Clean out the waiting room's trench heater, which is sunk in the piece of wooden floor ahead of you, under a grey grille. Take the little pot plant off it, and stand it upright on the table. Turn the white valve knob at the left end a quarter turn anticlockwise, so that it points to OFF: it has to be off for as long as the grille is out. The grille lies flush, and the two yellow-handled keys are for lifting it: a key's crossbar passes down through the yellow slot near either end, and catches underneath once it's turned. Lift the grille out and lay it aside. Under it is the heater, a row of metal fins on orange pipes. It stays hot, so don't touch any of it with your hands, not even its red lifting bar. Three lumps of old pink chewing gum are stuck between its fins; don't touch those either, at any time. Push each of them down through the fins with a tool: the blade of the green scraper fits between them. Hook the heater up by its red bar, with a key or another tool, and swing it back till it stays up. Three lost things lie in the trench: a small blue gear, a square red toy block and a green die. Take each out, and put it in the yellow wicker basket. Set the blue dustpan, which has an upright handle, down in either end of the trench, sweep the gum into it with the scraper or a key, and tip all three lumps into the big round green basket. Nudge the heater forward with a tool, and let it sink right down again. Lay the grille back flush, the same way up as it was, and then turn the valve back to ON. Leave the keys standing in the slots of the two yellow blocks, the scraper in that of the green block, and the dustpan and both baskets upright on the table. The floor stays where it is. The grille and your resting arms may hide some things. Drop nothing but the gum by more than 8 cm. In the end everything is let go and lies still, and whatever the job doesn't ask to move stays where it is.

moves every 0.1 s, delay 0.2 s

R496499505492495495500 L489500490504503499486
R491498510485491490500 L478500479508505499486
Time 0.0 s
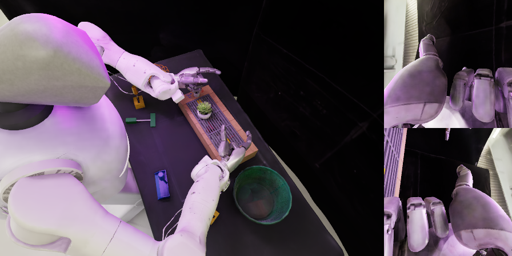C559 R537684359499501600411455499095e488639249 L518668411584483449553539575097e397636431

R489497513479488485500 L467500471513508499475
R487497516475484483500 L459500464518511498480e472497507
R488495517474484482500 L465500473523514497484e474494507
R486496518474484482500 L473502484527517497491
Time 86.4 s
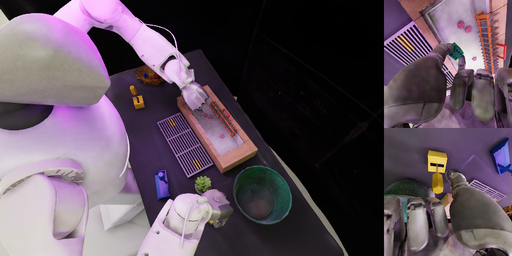C559 R515694289507600494404505471044e460615209 L501697399523593530580499439021e421595421

R500484500 L460500548500470500490
R500468500 L460500547500470500490
R493466512502489502500 L460500547500470500490
R485467525502479504500 L460500547500470500490
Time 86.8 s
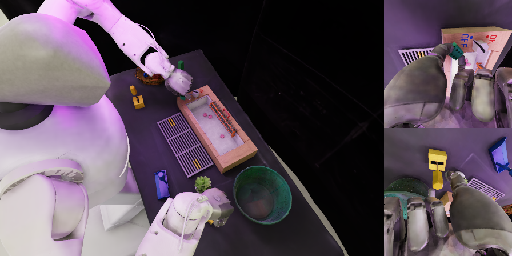C559 R515687289507600494404505471044e459615208 L484697421507592537598500482021e404592430

R480481535502472505500 L460501546500470500490
R476495543503465506500 L460501546500470500490
R471501539503464506500 L460501546500470500490
R467502534502464506500 L460501546500471500490
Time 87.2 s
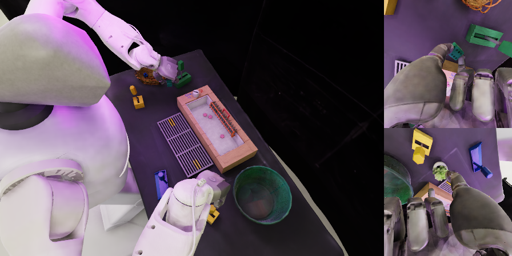C559 R506679304500600500425500434044e462614210 L466697442489592537596500528021e389593435

R462505526502464506500 L460501546500471500490
R457507520503464506500 L461501545500471499490
R452509513503464506500 L469500536500477499490
R449511508502464506500 L476500528500482500490
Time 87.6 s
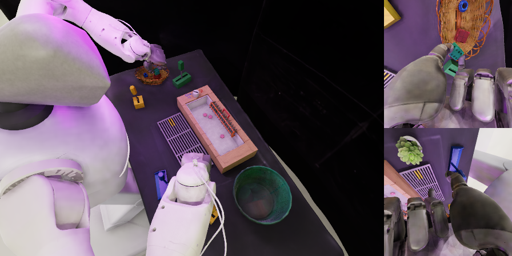C559 R490681317491600502472499404044e474608219 L449697463475592529574499567021e377596437

R456510505502470505500 L487500515500490500490
R464508503502475504500 L497501503
R481504501501487502500e511492515
R496501500e504493506
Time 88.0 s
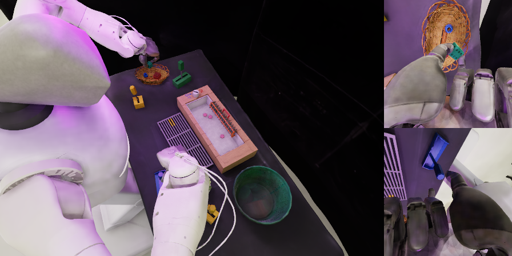C559 R470685320483599499519502402044e482606227 L442698470470592524562500578021e372598437

hold
hold
hold
R500513500500499500500 L500515500
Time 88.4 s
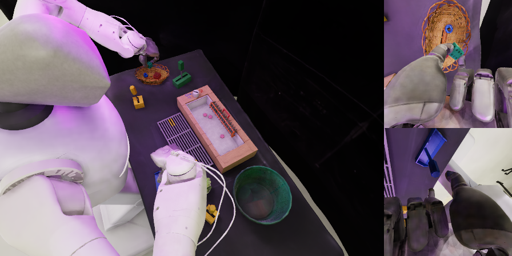C559 R469685320483599499521502402044e485605230 L442698470471593524562500578021e374599437

R500526499499498500500 L500530500
R500527498499498501500 L499531499
R500525499 L499528499
R500514499500499500460e506498511 L499515499500501501515
R499503499500499500460e503495506 L499503499500501501515
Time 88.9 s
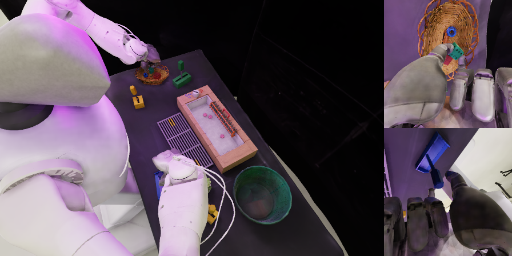C559 R470696319482598498523502403044e487606234 L442710471471593524562499578021e379601438

R501500500500500500485 L500500500500500500512
R500500500500500500485
R500500500500500500485
hold
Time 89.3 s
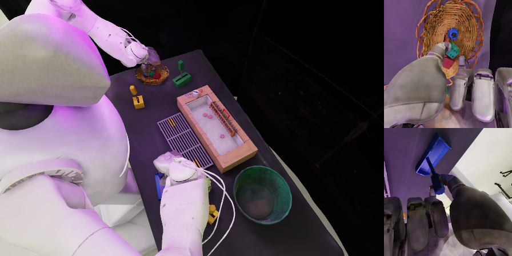C559 R470697319482598498523502403019e488605236 L442711470470592524563500578030e381602438

hold
R500493500
R500485500
R500482500
R500483500
R500491499e498491500 Le505497499
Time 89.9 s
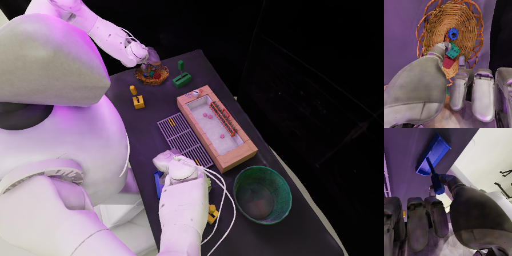C559 R469692319482598498523502403019e487603234 L442711470470592524563500578030e381602438

R500498499e501493503 Le505497499
hold
hold
hold
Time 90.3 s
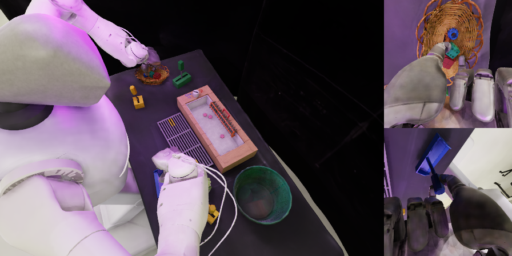C559 R470689319482598498523502403019e486601234 L442711470470592524562500578030e381601438

R512495507500506500490 L500486500
R525491514500513500490 L500473500
R539486520500520499490 L502460500
R548482525500526499490 L503451500499500499500
R549481527500527500490 L524459496492502490505
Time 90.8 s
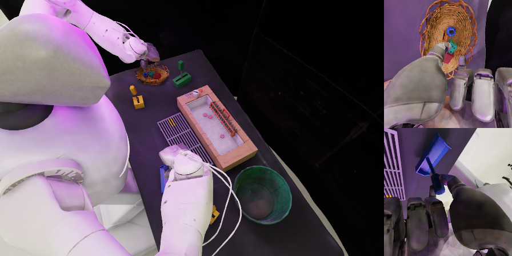C559 R480685325483598502504502400019e487600235 L442700470470592524563500578030e376598437

R549482527500526500490 L543469491486503483505
R549482527500526500490 L549475489484503481507
R548482527500526500490 L552479489483504479506
R548485527500526499490 L553484488482504479506
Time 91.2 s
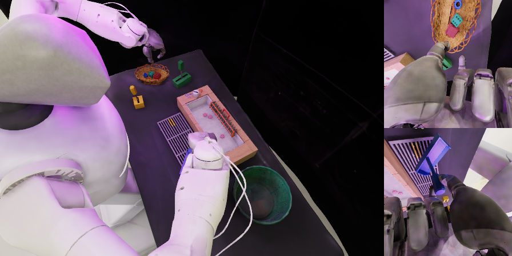C559 R503677337485598509463503407019e489599239 L458685467492599507565500576037e371596437

R548488527500527499490 L553486488481504479500
R548495528500527500490 L543493490485504483500
R549501529500527500490 L533500492489503488500
R539505524500522500490 L517502495494501494500
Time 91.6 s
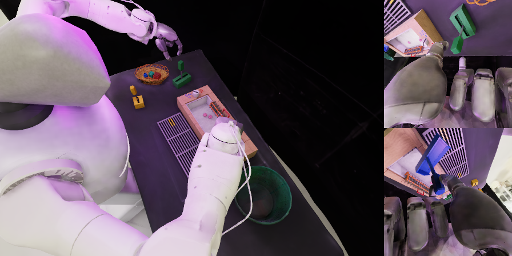C559 R525672349490598515428503431019e493598249 L480679462522596480570499571042e378598437

R528506519500516500490 L503502498
R514504510500508500490
R502501502
hold
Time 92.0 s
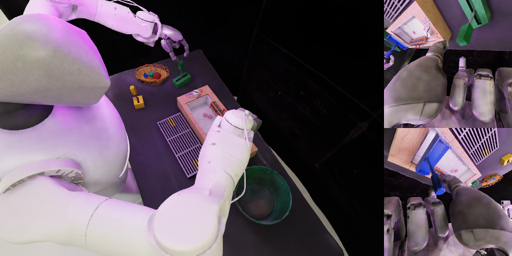C559 R538674357494598517413503451019e496599259 L484679461527593475571499571042e382600438

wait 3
R500506500 L500513501
R501511501 L500526501500501501500
R500515501 L499528500
R500516500 L500525500
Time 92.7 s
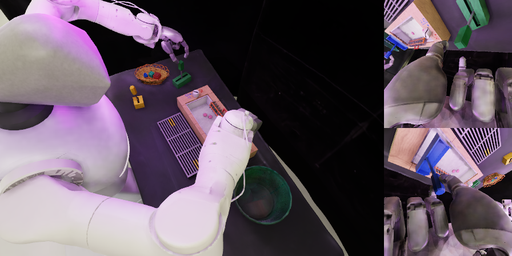C559 R538676357495598517413503451019e497601260 L484685461526593475571499571042e384602438

R500517500 L500514500500500500460
R500517500 L500503499500500500460
R499519500 L500500500500500500486
R499520500 L500500500500500500486
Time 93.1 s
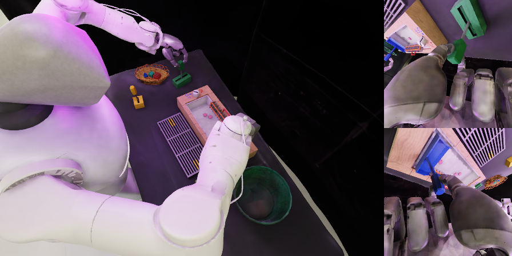C559 R538683357495598517413503451019e497604262 L484691461526593475571499571017e388604438

R500522500 L500500500500500500486
R500524500
R499519500 L500488500
R499512500 L500477500
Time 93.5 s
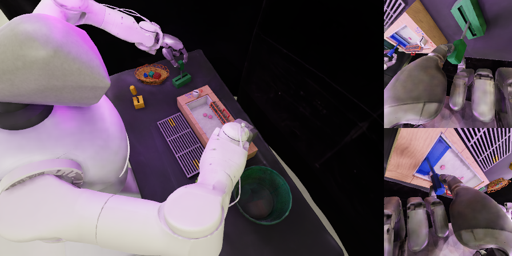C559 R538693357495598517413504452019e498607264 L484691461526593475571499571017e387604438

R500505500500500501521 L500474501
R500501501500500501521 L500475501
R500500501500500500514 L500485500
L500496500
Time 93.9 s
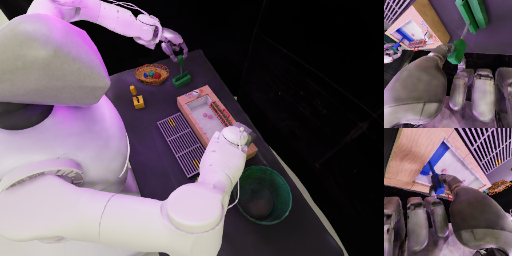C559 R538696357494598517413503452032e498610265 L484681461526593475571500571017e384601438

hold
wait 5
L504495489500501500490
L509489478500503500490
L515482466500504499490
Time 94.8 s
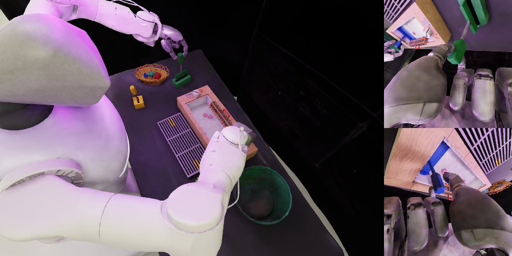C559 R538696357494598517413503452034e498610266 L485679459526593475571500570017e383599437

L518477456500504499490
L519476454499504499490
L519476454499504498490
L520481452499505499490
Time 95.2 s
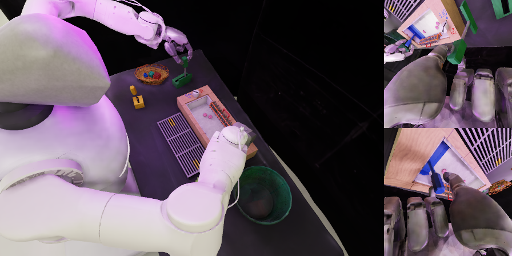C559 R538696357494598517413503452034e498610266 L492670442525593472575499566017e384595436

L521485451499505499490
L520501452500505499490
L519516454500505499490
L513521464499503499490
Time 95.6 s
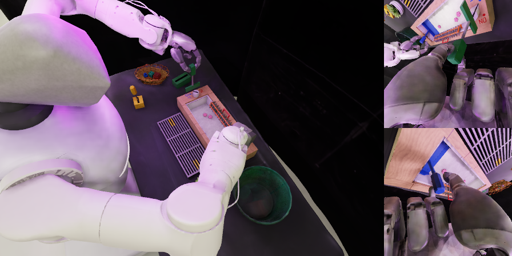C559 R538696357494598517413503452034e498610266 L501665421525592470580498560017e391593435

L509521475499502500490
L505511488
L501502497
hold
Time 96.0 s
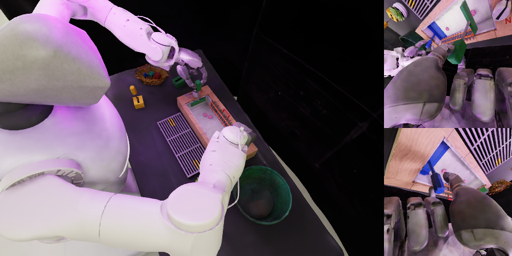C559 R538696357494598517413503452034e498610266 L505673409524592468582499557017e400594433

hold
L500509501499499499490
L500519502498499498490
L500527501
L500531500
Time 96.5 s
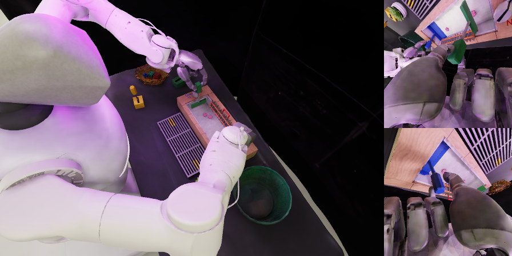C559 R538696357494598517413503452034e498610266 L505677410525591467582498558017e401597433

L500528499
L500525499
L508514502
L516504505
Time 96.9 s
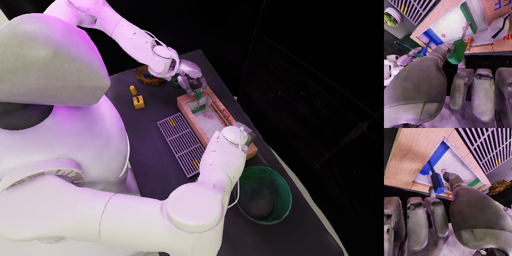C559 R538696357494598517413503452034e498610266 L505689410526591467582498558017e406602432

L518501500
L518502495
L515501486
L512501479
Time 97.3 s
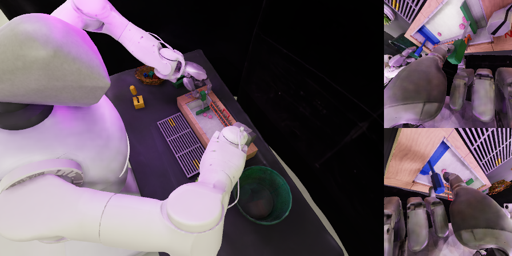C559 R538696357494598517413503452034e498610266 L513690410526591467582498558017e411605430

L512500479
L512500479
L512500478
L512500478
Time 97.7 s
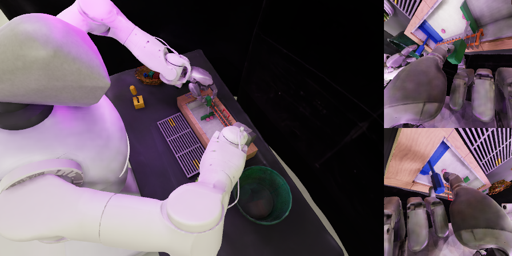C559 R538696357494598517413503452034e498610266 L518690401525591467582498558017e417606426

L512500479
L512500479
L511500480499500499490
L510500481498500499490
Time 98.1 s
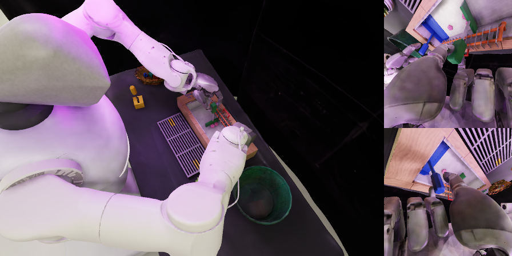C559 R538696357494598517413503452034e498610266 L523690392525591467582498558017e423607422

L509500484496500498490
L508500486495500497490
L506501487495500498490
L506501486495500498490
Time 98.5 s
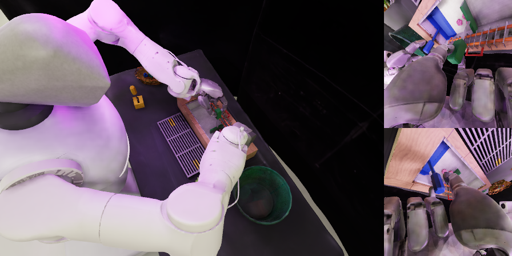C559 R538696357494598517413503452034e498610266 L527690385528588462582499558017e426610420

L506501487495500497490
L504501487496500497490
L504501488496500498490
L504501487496500498490
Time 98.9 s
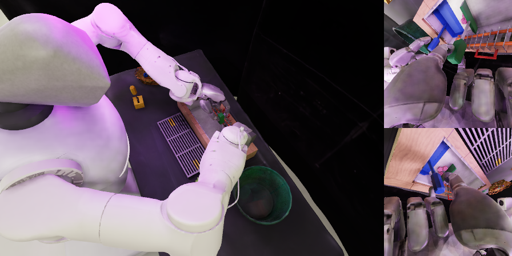C559 R538696357494598517413503452034e498610266 L529691380532584456582500558017e427613418

L504501488497500498490
L504501489497500498490
L505500489
L505499490
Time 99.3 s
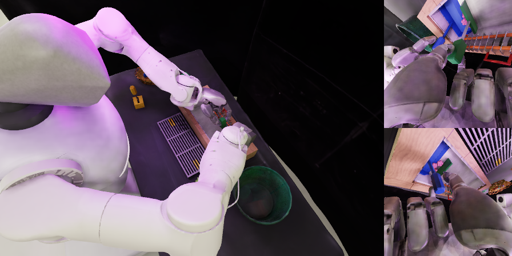C559 R538696357494598517413503452034e498610266 L531691375534581452582500558017e429616417

L505498491499500500490
L505499491
L502500495
hold
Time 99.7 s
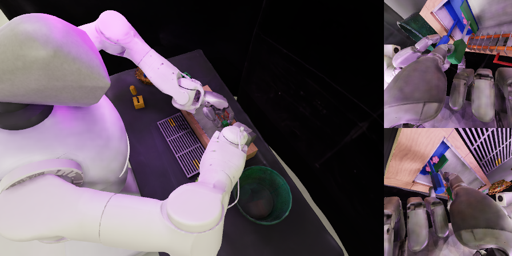C559 R538696357494598517413503452034e498610266 L533691371534580451582501558017e430617415

L495499506501500501490
L490497512502500501490
L483497508504500502490
L477498502505500503490
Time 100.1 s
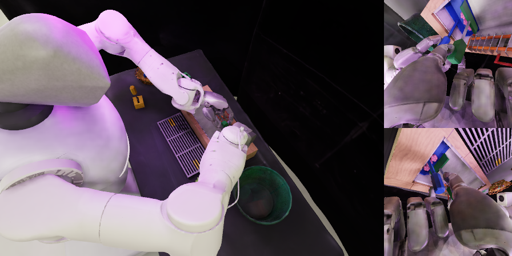C559 R538696357494598517413503452034e498610266 L531690373533581452582501558017e429615416

L486489502505500502490
L497481504505499502490
L499471504506500503490e500468496
L498465504507500504490e499460494
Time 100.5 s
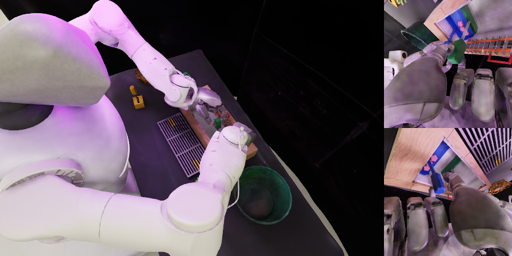C559 R538696357494598517413503452034e498610266 L525686374530586459581499558017e427607418

L500467503507500503490
L499473502506500503490
L499486501503500502490
L500496500
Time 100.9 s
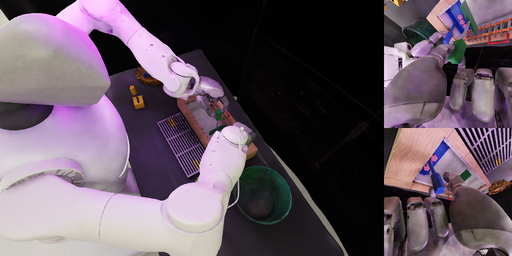C559 R538696357494598517413503452034e498610266 L524673375525591468581498558017e426596417

Le501496497
hold
hold
hold
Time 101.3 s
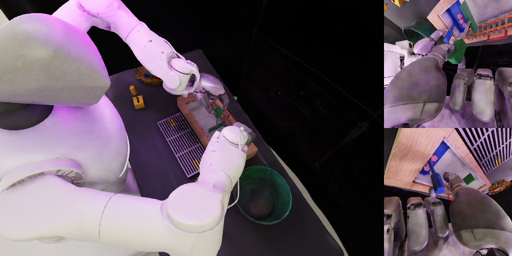C559 R538696357494598517413503452034e498610266 L524672375524592468582498558017e426593416

hold
R500500500500500500465 L503487502500501499490
R500500500500500500465 L505474505
R500501499500500500484 L516470517503503497490
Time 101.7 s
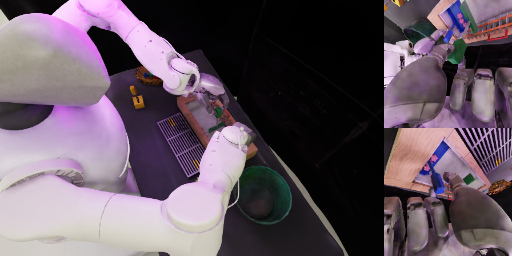C559 R538696357494598517413503452019e498610266 L524670375525592468582498557017e426591416

R500501499500500500484 L527472526506506495490e502488493
R500500500500500500484 L531486531506507495490e508498491
L534497533506508495490
R500492500 L529512529506507495490
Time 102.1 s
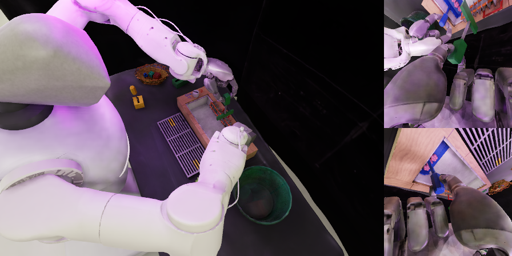C559 R538696357494598517413503452019e498609265 L535659385528592472586489550017e426590414

R499484500 L524522524506506496490
R501477500 L512525513503503498490
R501475500 L502524502
R501473500 L500513500
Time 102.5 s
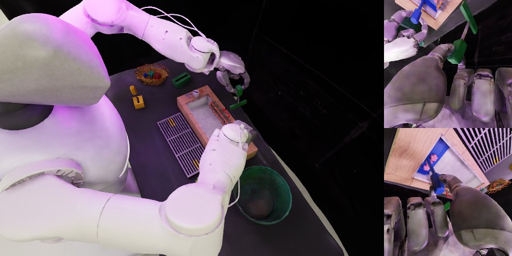C559 R538690357494598517413503451019e498607264 L545666395532592476589480542017e432597411

R501473500 L500503499
R501471499
R501470498
R502471498
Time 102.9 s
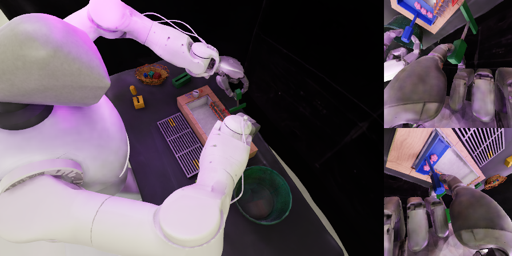C559 R538678357494598517413503451019e497601261 L545669395532592476589480542017e433600411

R502472497
R502484498
R501496500
hold
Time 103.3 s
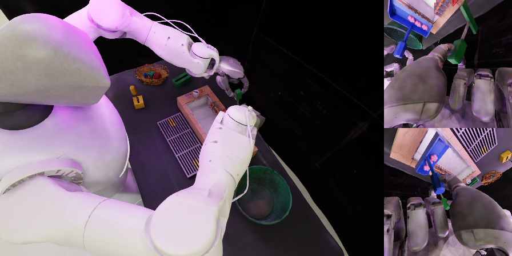C559 R539668356494598517413503452019e496597258 L545669395532592476589480542017e433599411

hold
R506500487 L494500497500501501490
R512499474501501501490 L488499494
R517499463502501501490 L485498493500501501490
R520499457502500501490 L484497492
